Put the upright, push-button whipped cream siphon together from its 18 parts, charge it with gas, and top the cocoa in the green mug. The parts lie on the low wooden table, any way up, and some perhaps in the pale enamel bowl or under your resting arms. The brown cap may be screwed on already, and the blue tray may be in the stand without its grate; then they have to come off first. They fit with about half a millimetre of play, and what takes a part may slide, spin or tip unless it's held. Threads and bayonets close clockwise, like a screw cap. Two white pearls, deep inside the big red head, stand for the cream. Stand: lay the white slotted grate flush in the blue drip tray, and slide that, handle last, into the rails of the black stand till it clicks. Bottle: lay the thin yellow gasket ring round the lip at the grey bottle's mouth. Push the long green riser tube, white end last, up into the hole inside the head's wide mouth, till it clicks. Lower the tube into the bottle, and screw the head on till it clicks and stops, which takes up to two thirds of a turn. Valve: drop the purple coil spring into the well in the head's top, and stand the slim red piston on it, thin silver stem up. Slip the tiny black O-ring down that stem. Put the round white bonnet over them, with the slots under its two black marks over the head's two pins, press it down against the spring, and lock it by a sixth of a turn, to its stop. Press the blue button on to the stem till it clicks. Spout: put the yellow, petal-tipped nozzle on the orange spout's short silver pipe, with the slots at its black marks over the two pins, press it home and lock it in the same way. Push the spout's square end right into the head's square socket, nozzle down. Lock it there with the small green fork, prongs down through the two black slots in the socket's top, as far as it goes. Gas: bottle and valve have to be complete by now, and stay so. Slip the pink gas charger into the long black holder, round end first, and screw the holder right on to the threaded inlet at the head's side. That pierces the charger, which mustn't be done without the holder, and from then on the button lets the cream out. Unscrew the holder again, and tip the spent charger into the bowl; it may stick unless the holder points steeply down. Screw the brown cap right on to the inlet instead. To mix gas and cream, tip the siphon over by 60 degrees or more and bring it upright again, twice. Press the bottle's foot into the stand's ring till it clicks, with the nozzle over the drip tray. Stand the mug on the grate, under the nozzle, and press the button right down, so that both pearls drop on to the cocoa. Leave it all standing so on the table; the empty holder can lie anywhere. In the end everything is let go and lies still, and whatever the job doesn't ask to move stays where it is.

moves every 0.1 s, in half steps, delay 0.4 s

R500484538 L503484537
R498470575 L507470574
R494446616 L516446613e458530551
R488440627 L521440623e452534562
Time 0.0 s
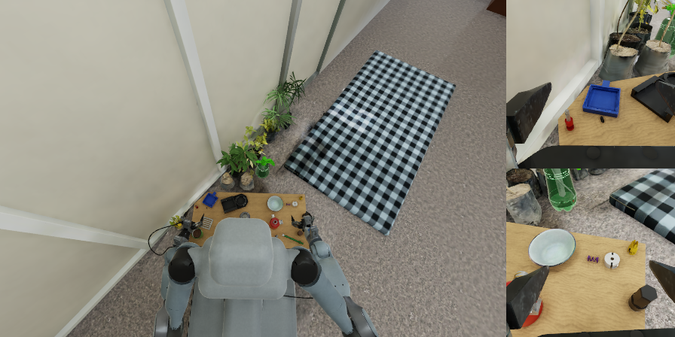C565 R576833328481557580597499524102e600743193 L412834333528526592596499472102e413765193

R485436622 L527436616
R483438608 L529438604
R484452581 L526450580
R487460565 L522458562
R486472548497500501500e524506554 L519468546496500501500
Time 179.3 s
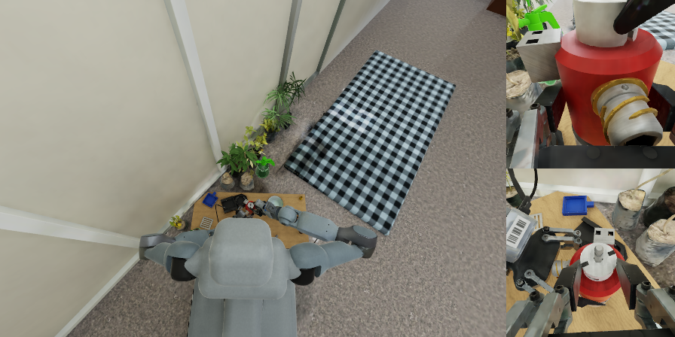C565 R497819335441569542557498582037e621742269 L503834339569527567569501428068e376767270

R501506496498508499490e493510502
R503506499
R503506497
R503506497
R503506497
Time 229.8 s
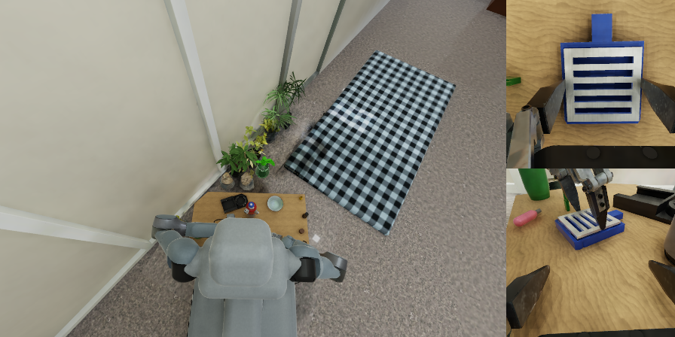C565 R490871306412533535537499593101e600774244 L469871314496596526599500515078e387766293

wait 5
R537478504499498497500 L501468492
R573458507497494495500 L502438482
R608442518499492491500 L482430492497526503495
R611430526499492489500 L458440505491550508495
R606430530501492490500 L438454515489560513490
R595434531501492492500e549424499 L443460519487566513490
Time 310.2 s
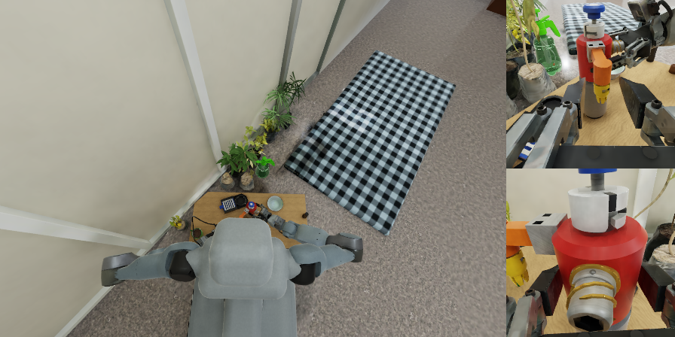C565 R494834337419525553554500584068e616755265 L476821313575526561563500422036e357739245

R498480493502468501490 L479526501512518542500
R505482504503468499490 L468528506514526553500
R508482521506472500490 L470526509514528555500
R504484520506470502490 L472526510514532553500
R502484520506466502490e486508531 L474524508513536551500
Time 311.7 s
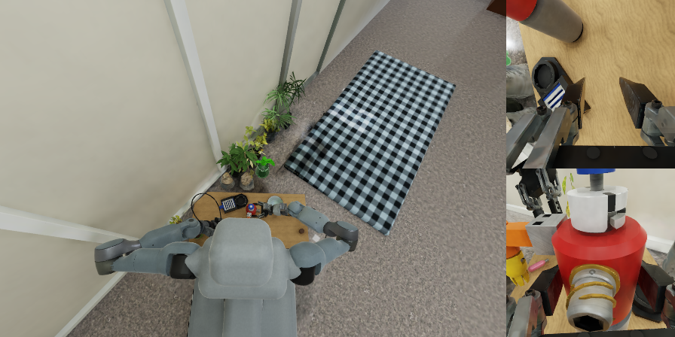C565 R493834331403526504505501600068e612755277 L459842311548586518459540418036e355733258

R499482521 L465534518493558527500
R499482521 L469536511487558525500
R499482521 L467536512487556521500
R499486516 L469534511486554518500
R499490510 L470528509486544517500
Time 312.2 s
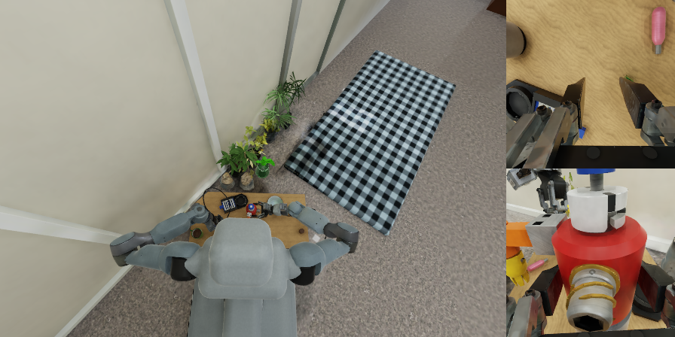C565 R493834331404526505505501600068e612755276 L451851311525597494415519450036e362747267

R500494506e496510492 L480522508488534511500
R501496504e497510491 L485514506494516506500e512492540
L495506503e500486525
L493500502
L494500500
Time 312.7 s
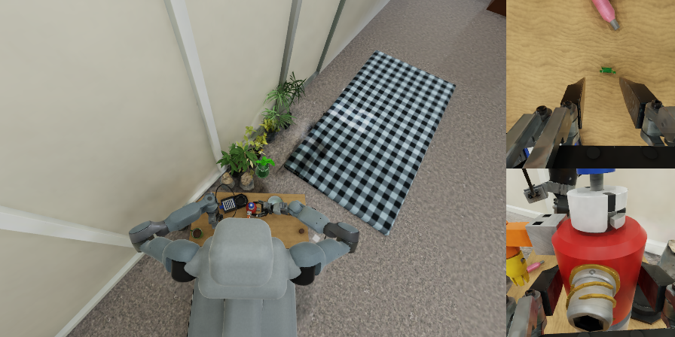C565 R494832333403525506506499600068e612755276 L444858312503597476400501491036e371757280

L496500501
hold
hold
hold
hold
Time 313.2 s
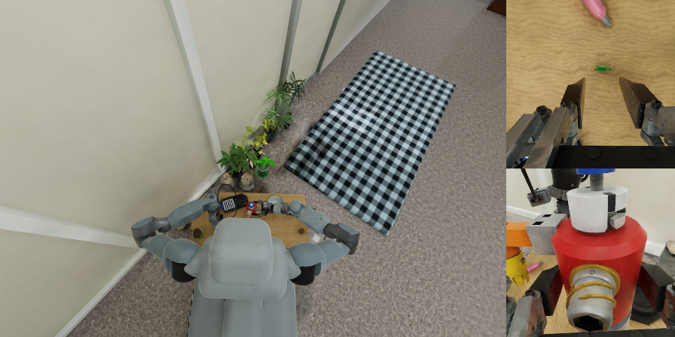C565 R493832334403525506506499600068e612756275 L444858313502597475400500493036e372756284

R500506500
R500512500497500501490
R500516500
R502516501496502499490
R502510501
R501506498
R501506498
R501506498
R501506496
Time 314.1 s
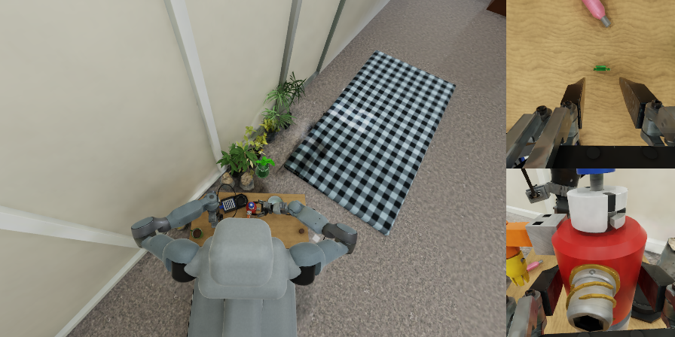C565 R493834334403525506507500600068e611758275 L444858313502597475400500492036e372756284

R501504496
R501504496
R503504497
R503504497
R503504497
R503504497
R503504497
R503504497
R503504497500500500533
R501504496500500500533
R501506496498500499529
R503508497499500497511
R503508497
R501506496
R503506497
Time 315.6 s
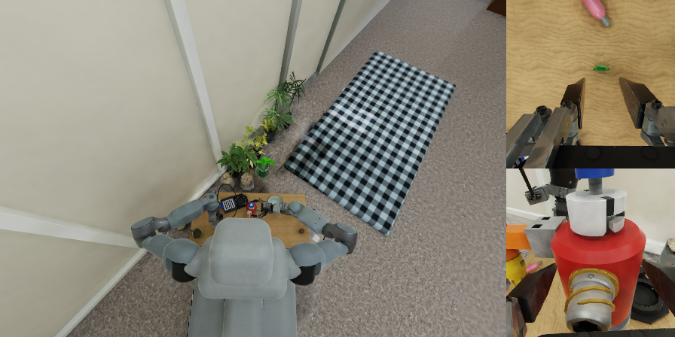C565 R493833334403524507507501600098e611757275 L444858313502597475400500492036e372756284

R503506497
R505508497
R503508497
R503508497
R503508497
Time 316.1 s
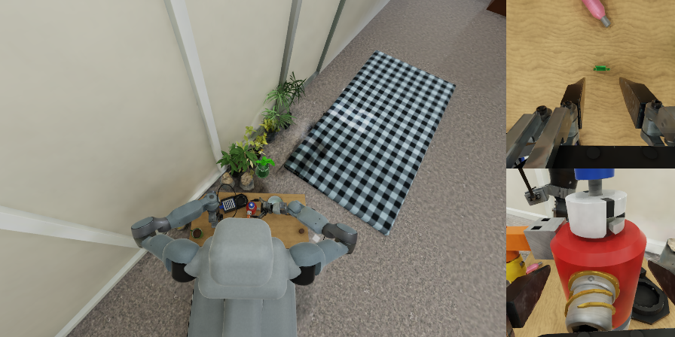C565 R493834334403524507507501600100e611757275 L444858313502597475400500492036e372756284

R503508497
R503508497
R503506499
R503504499
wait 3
R530494497
R561486495
R574470499491504501460
R566454505484508503460
R542430514467520504460e536456461
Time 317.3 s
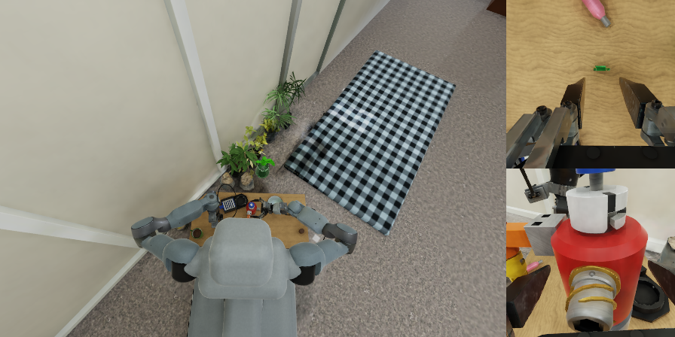C565 R495834333403525506507501600100e613756274 L444858313502597475400500492036e372756284

R523412520450528505460e538448456
R510412516444530511461
R509428518444530511473
R513452517444530511488
R514458521445530514500
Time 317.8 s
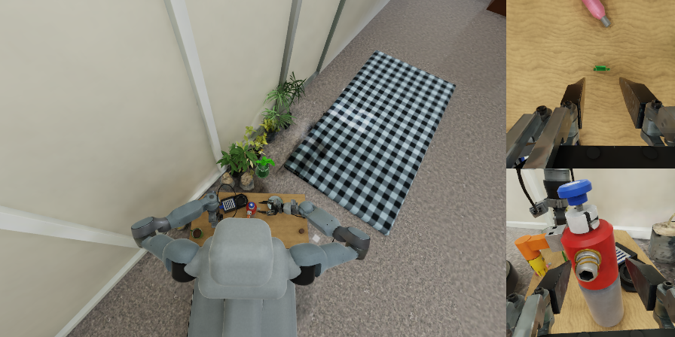C565 R510822335404526514521526594047e620746267 L444858313502597475400500492036e372756284

R516472522444532515500
R518476523446532516500
R518482521446532518500
R518482523447532520500
R516480522449530521500e505492478
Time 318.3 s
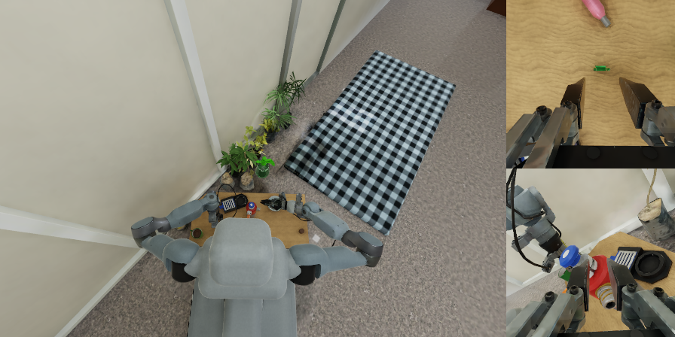C565 R514810341408526528538572558020e625737261 L444858313502597475400500492036e372756284

R517476520451530522500e506490477
R513474519462524519500
R509480511470518513500
R504486508485510508500
R499492502
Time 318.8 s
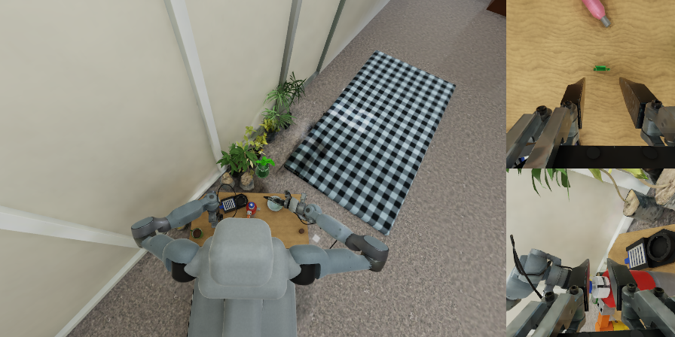C565 R519806347413527541532595505020e627733257 L444858313502597475400500492036e372756284

R499496502
R499494504
R499496504
R499496504
R499496504
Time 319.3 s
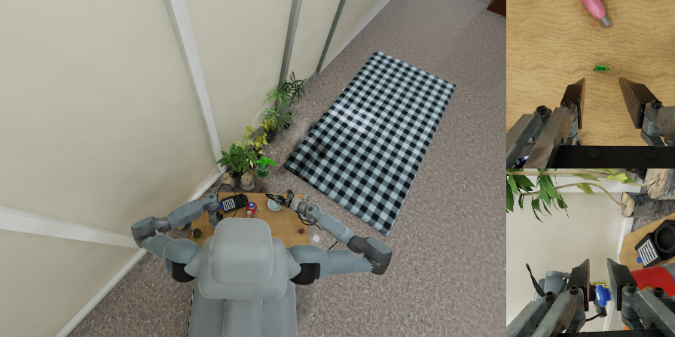C565 R520804348415527545526596491020e628731255 L444858313502597475400500492036e372756284

R499496504
R499496504
R499496502
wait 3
L500518494500502500500
L501530492
L502534486498504499500e505496516
L504524489e503486524
L497518497
L496516499
L499516496
L504516493e503492518
L502516492e504490520
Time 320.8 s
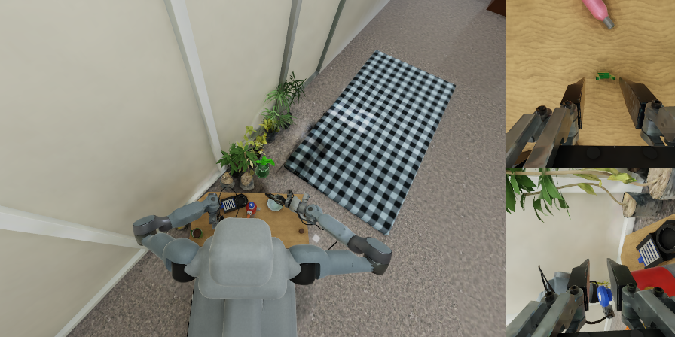C565 R520804348415527545526596491020e628731255 L444865311502597475400500495036e373755287

L499514497
L500510500
L503504499500500500464
L503502499500500500464
L503500499500500500475
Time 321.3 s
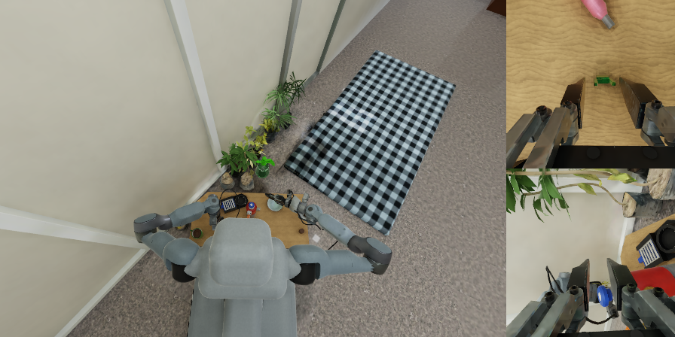C565 R520804348415527545526596491020e628731255 L443868310502597475400500494036e373754289

L503500499500500500482
L503500499500500500482
L503500499500500500482
hold
hold
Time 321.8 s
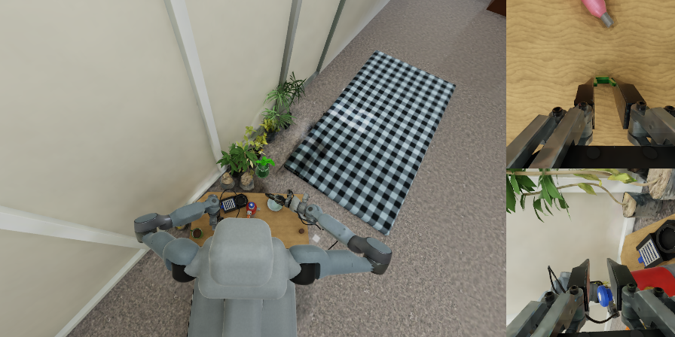C565 R520804348415527545526596491020e627732255 L444869310501597475400500494019e372752288

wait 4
R480506510 L505466504504502495490
R458514520 L508432507505506491490
R451512522 L525402531520514471490
R462512521 L548392552533522452490
R467512519 L550398554538524449490
R467512517 L559410551540524450490
R460514519 L561424552543524453490
R455518521 L560432555546522456490e476452469
R470512513 L561442558548520457490e486470479
